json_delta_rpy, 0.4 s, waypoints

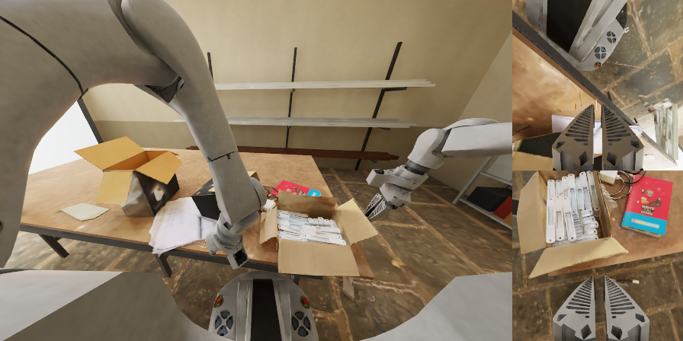R 213 -444 121, 13 18 -98, 94 -33 6, 21. L 116 183 39, 32 35 -88, -67 74 5, 16. Base. Camera -242 24 566, 89 1 -45, 1 -100 0

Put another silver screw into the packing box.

{"right": {"position": {"x": 0.0, "y": -0.1, "z": -0.1}, "rotation": {"roll": -0.1, "pitch": 0.0, "yaw": 0.0}, "grip": 0.18}, "left": {"position": {"x": 4.2, "y": 4.4, "z": -20.4}, "rotation": {"roll": 0.1, "pitch": 0.2, "yaw": 0.3}, "grip": 0.15}, "base": {"forward": -0.1, "left": 0.0, "turn_left": 0.0}}
